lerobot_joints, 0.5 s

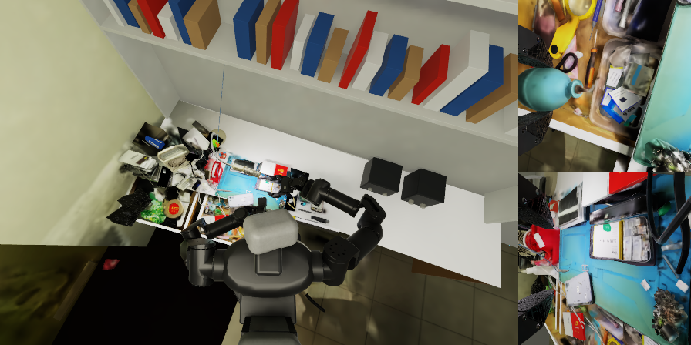R joints -53 -52 78 -109 139 -26 -25, 404 -22 121, 12 74 -67, -99 16 1, 79. L joints -19 30 -63 -113 128 24 86, 160 -12 28, -18 -18 -97, 0 -98 18, 52. Camera 53 19 1369, 33 1 -94, 1 -100 -1
{"right_j1.pos": -52.9, "right_j2.pos": -52.2, "right_j3.pos": 77.8, "right_j4.pos": -108.6, "right_j5.pos": 138.7, "right_j6.pos": -26.2, "right_j7.pos": -25.2, "right_grip.pos": 85, "left_j1.pos": -18.6, "left_j2.pos": 30.1, "left_j3.pos": -63.4, "left_j4.pos": -113.0, "left_j5.pos": 128.0, "left_j6.pos": 24.2, "left_j7.pos": 86.4, "left_grip.pos": 56}

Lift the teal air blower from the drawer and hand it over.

{"right_j1.pos": -52.9, "right_j2.pos": -52.2, "right_j3.pos": 77.8, "right_j4.pos": -108.6, "right_j5.pos": 138.7, "right_j6.pos": -26.2, "right_j7.pos": -25.2, "right_grip.pos": 84, "left_j1.pos": -19.5, "left_j2.pos": 32.3, "left_j3.pos": -62.7, "left_j4.pos": -115.7, "left_j5.pos": 129.8, "left_j6.pos": 22.5, "left_j7.pos": 87.3, "left_grip.pos": 50}
